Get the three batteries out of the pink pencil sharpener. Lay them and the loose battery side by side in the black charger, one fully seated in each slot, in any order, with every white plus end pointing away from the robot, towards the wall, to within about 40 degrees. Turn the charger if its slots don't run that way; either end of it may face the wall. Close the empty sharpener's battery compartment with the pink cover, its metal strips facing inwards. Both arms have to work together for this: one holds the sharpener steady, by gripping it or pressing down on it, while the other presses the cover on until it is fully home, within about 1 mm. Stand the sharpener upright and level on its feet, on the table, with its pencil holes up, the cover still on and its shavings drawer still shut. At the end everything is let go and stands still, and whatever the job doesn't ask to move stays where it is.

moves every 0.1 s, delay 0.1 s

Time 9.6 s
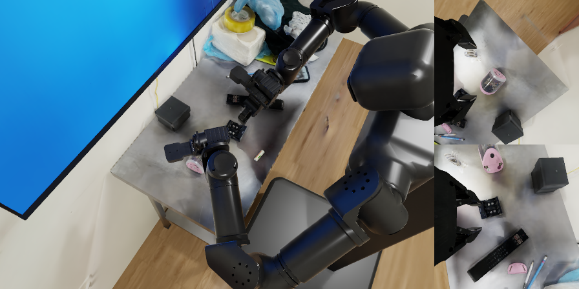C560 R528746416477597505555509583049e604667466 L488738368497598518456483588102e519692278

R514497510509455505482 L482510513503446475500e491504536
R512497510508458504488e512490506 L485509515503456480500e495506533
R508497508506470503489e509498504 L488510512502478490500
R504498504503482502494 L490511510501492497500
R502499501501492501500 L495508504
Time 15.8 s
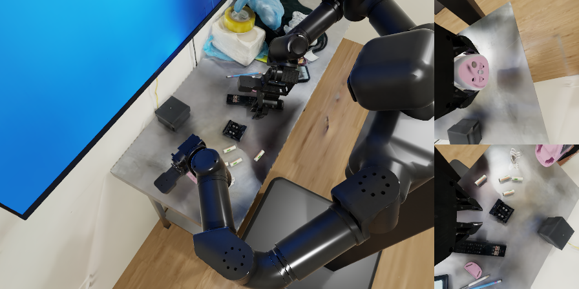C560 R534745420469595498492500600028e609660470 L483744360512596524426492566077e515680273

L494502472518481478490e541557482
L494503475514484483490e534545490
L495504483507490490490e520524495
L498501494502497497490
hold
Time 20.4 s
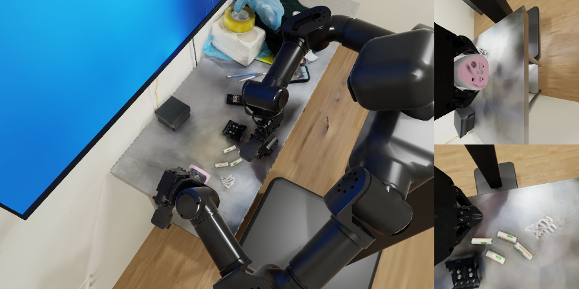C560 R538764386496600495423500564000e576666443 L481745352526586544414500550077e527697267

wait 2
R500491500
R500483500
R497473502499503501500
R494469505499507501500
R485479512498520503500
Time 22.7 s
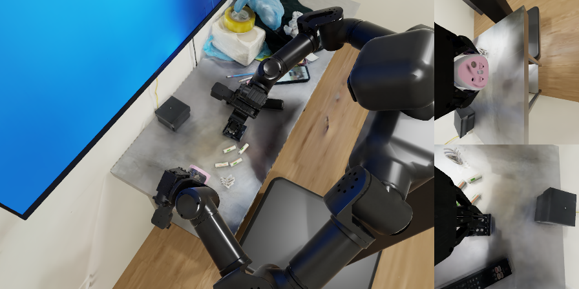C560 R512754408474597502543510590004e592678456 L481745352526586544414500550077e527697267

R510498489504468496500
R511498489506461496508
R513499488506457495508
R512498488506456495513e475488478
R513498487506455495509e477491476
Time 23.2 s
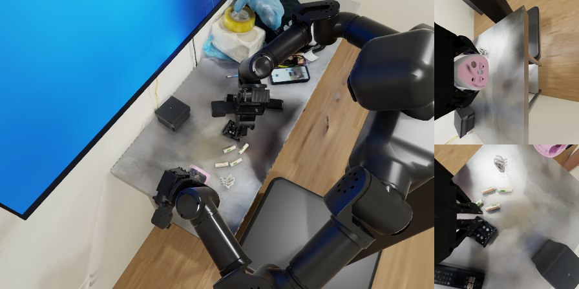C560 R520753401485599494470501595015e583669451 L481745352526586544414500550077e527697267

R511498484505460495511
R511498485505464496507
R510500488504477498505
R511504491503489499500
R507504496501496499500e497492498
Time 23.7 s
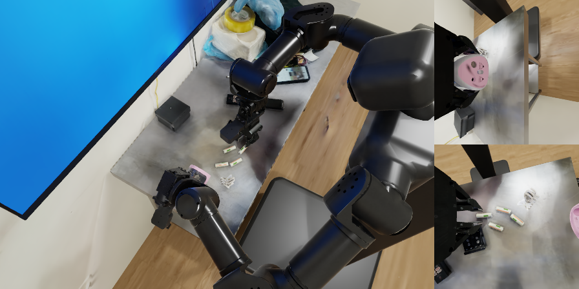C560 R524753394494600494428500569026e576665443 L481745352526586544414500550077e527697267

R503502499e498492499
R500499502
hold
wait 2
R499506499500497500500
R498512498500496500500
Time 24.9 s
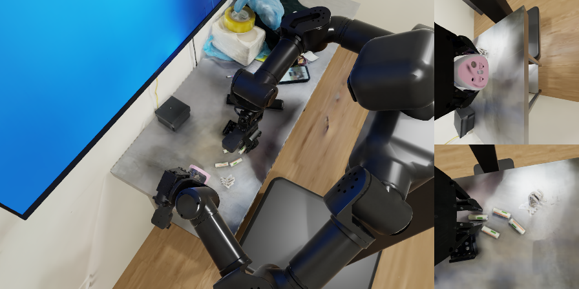C560 R524762393495600495422500563026e574666440 L481745352526586544414500550077e527697267

R501504499
hold
hold
hold
R500501500500500500474
R500500500500500500474
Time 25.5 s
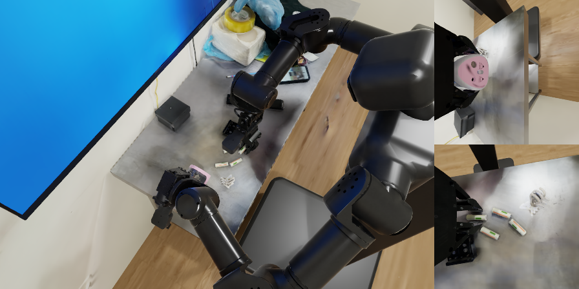C560 R524764393496600495422500563017e574667440 L481745352526586544414500550077e527697267

R500500500500500500484
R500500500500500500487
R500500500500500500487
R500500500500500500487
R500492500
R500484500
R497473502500503501490
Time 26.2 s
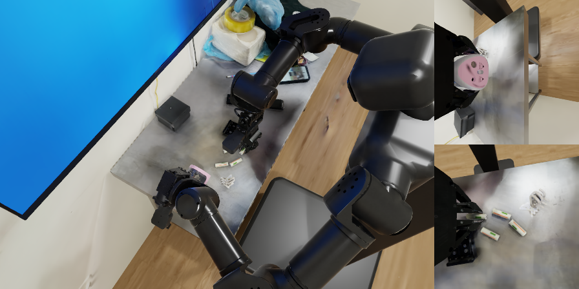C560 R525761392496600494422501563014e575667441 L481745352526586544414500550077e527697267

R496466504500506502490
R491476508498520503490
R488490512496532505490
R489500518494542504490
R488501518493546504490
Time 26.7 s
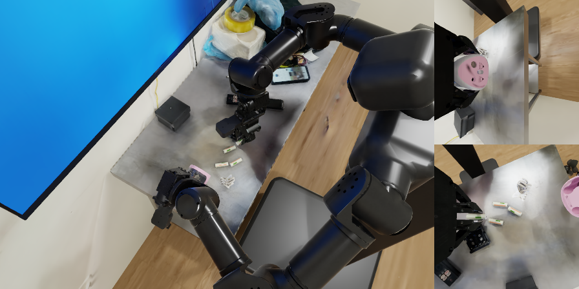C560 R520752397487599494456500590014e580669447 L481745352526586544414500550077e527697267

R488502520494547504490
R489502519494547505490
R491502516494543505490
R492502514495539504490
R493505511496524502490e513522501
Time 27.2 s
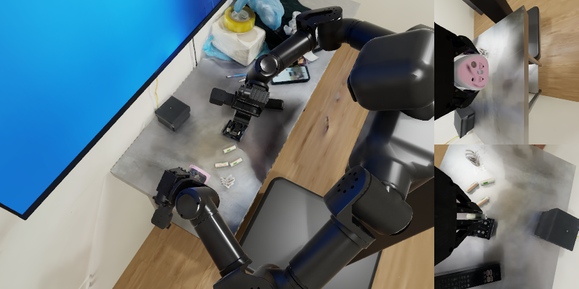C560 R513752407474597502537508592014e592679455 L481745352526586544414500550077e527697267

R495508508497510501490e506514498
R496505507499505500490
R498501503
hold
hold
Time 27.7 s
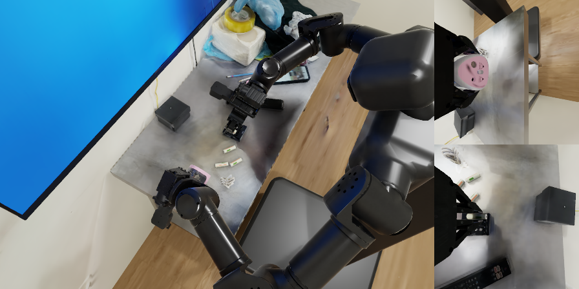C560 R511754409474597502546510588014e594684455 L481745352526586544414500550077e527697267

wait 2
R499504499
R499509498
R502510497
R505509497
R505505497499500498490
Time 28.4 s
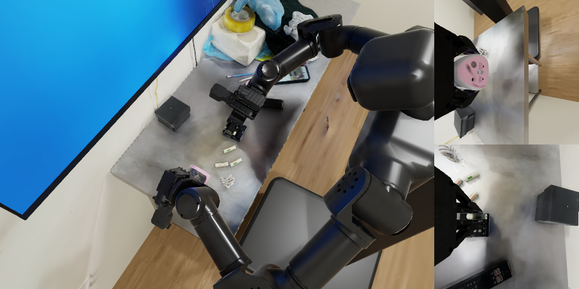C560 R511757409474597502546510588014e594685454 L481745352526586544414500550077e527697267

R506503497498500497490
R504503499497499494490
R502503500496499491490
R498502501496499492490
R498501501497499493490
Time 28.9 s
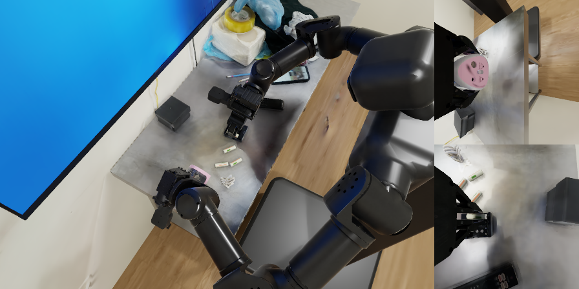C560 R513759407486599495546511588014e592685453 L481745352526586544414500550077e527697267

R499500501499500496514
R499500501500500499508
R501500501500499500505
R501500501
hold
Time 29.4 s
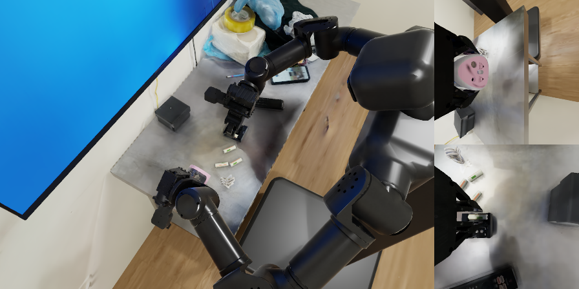C560 R513759407489599494547511588021e589683451 L481745352526586544414500550077e527697267

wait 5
R500492500
R500484499
R498482494501488500500
R496486490502477501500
R494492484505465501500
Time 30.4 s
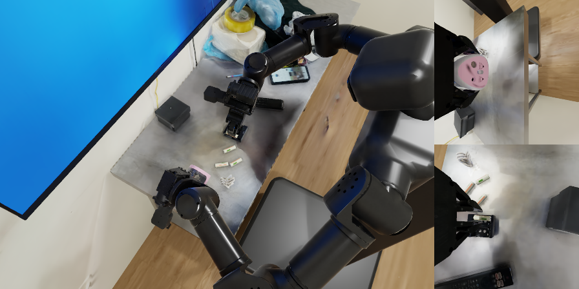C560 R514754406490599493535510593021e587680450 L481745352526586544414500550077e527697267

R495497481506456500500
R494498480506456500506
R494498482506459500506
R495500483504474500505
R495501482502488501500
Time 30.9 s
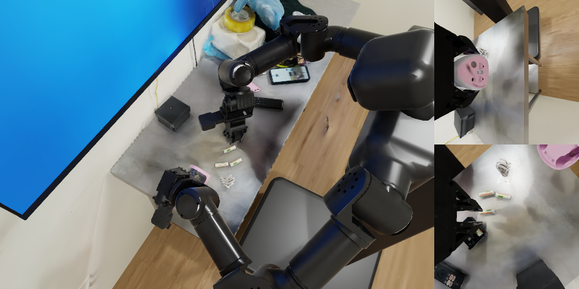C560 R512754396494600496463501593025e573671436 L481745352526586544414500550077e527697267

R497502491501496501500
R500501497e498495497
Re499495500
hold
hold
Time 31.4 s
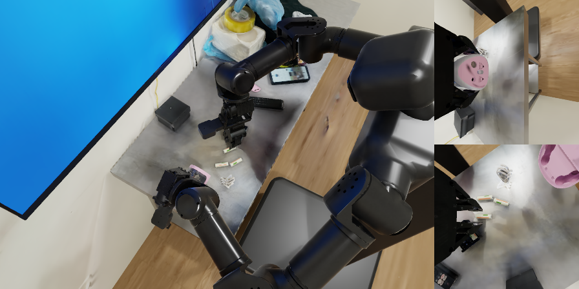C560 R511754393493600497457500590026e570670432 L481745352526586544414500550077e527697267

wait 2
R499506499
R500513499
R501518500
R501520499500501499500
R500518499
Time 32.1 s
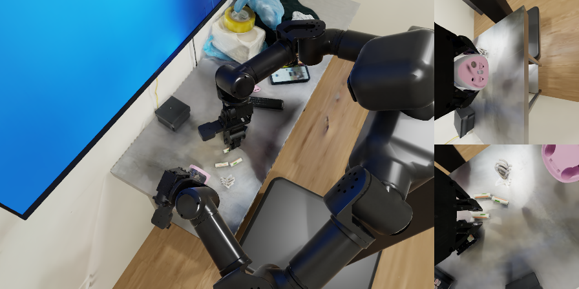C560 R510760393493600497458500591026e570671432 L481745352526586544414500550077e527697267

R501515499e498501495
R501508500e498498498
R500502502
hold
hold
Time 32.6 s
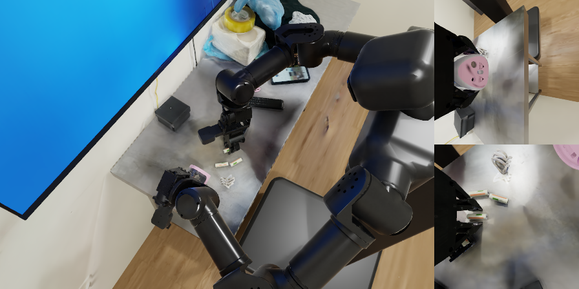C560 R511764393494600497458500591026e570672430 L481745352526586544414500550077e527697267

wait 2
R500500500500500500473
R500500500500500500473
R500500500500500500484
R500500500500500500488
R500500500500500500488
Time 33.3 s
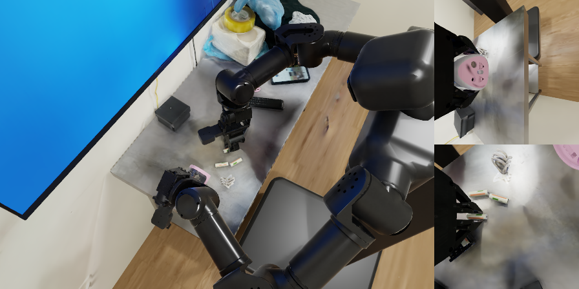C560 R511764393494600497458500591013e570672431 L481745352526586544414500550077e527697267

R500500500500500500488
R500493500
R500485500
R500474502499502501490
R499467504499504501490
R500477512496516504490
R501490517493527506490
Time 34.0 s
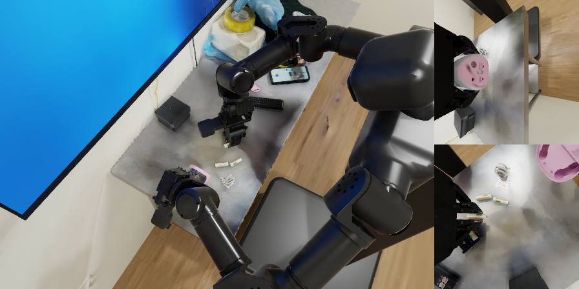C560 R510752394489599496468501595013e575671438 L481745352526586544414500550077e527697267

R508501526489537506490
R509502527487542508490
R510503527488539507490
R510504523489535506490
R508506516493521504490
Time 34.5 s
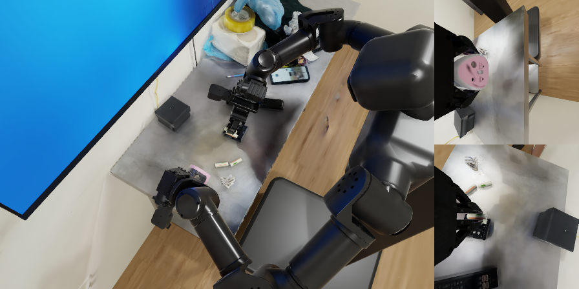C560 R512752408470595491535519592014e595681457 L481745352526586544414500550077e527697267

R508509513497509501490e520515505
R503504506499503500490e509509501
R502502501
hold
hold
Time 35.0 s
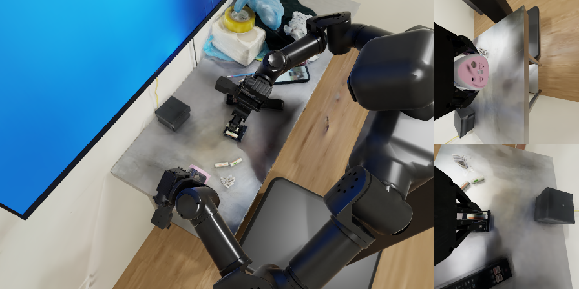C560 R514754411469595491542522588014e602686459 L481745352526586544414500550077e527697267

R500505500
R500510500500501500490
R503510498
R506509497
R506505497499499498490
R506503498498499496490
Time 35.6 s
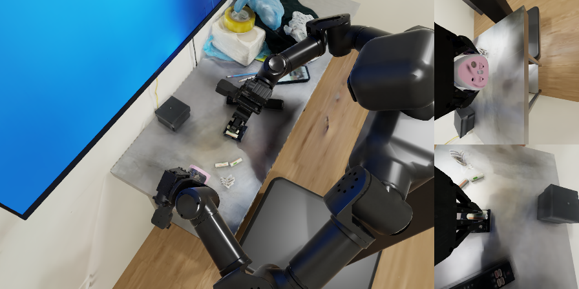C560 R515758411470595491543522588014e602687458 L481745352526586544414500550077e527697267

R503502499497499494490
R501502499496498491490
R500501501496498492490
R500501502497498493490
R500501501499499496514
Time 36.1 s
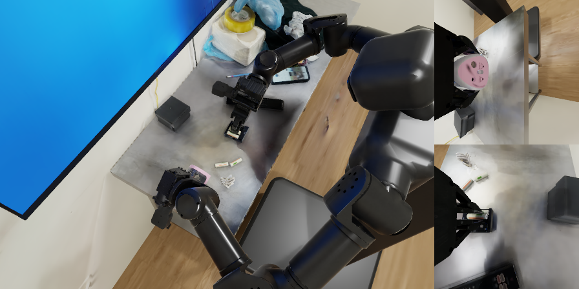C560 R516759410483597483543523587014e598686457 L481745352526586544414500550077e527697267

R499500501500500499508
R500500500500500500506
hold
hold
hold
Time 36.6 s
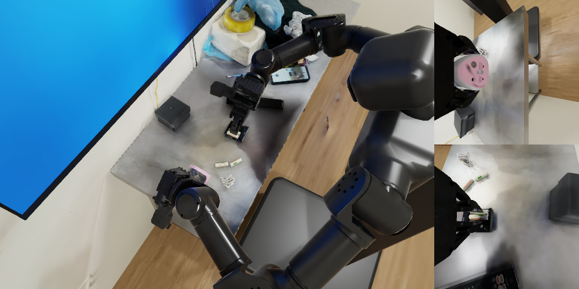C560 R516759410484597483543523587021e597685456 L481745352526586544414500550077e527697267

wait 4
R500493500
R500486499
R500484492502492502500
R500486485504484503500
R501492472506473505500
R502497464508465507500
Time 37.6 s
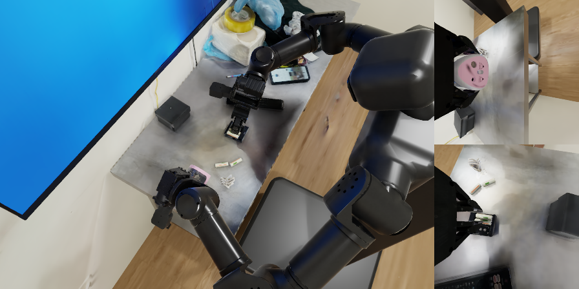C560 R517753404483597484521519596021e592682454 L481745352526586544414500550077e527697267

R503499459509460508500
R503499457510458508500e473496474
R503499461509464507506e476498475
R502498464506470506506
R502500475504481504500
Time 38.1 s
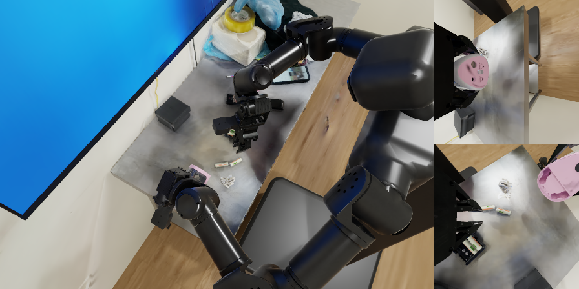C560 R518753386480597487459504591024e582679445 L481745352526586544414500550077e527697267

R502502481502491501500
R502503492501497500500
R500501498
hold
hold
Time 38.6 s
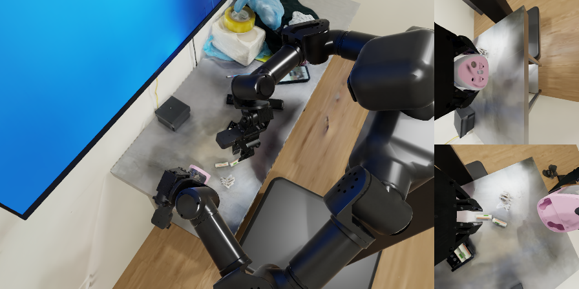C560 R518754380479597487448500585026e578679440 L481745352526586544414500550077e527697267

hold
R499507500
R498513499
R498518497
R498519496
R499516497
R499514497
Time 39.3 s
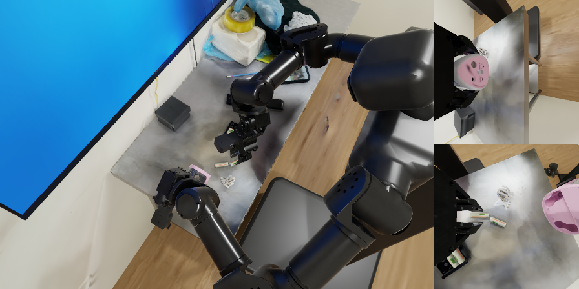C560 R516761380479597488448499585026e578681439 L481745352526586544414500550077e527697267

R499508498
R501503498
hold
hold
R500500499499500500474
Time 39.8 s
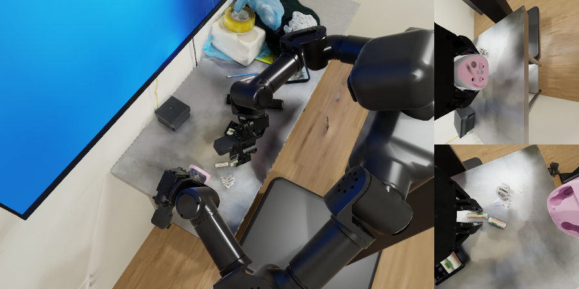C560 R516763379479597488448499585026e578682438 L481745352526586544414500550077e527697267

R500500499499500500474
R500500499500500500484
R500500500500500500488
R501500500500500500488
R501500500500500500488
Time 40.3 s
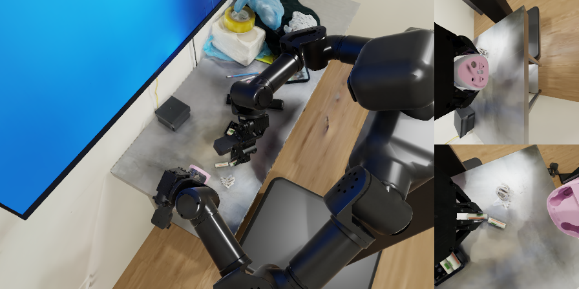C560 R516763379479597488448500585014e578682438 L481745352526586544414500550077e527697267

R500491500
R500482500
R498471505499504501490
R497466509498507502490
R497479525496520504490
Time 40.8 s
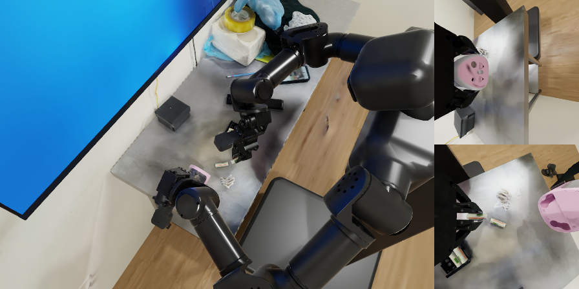C560 R517755380479597487451501587014e580681441 L481745352526586544414500550077e527697267

R497492537493532506490
R503502551489542506490
R504502555487547507490
R505503552488543506490
R506503545490538506490e551529509
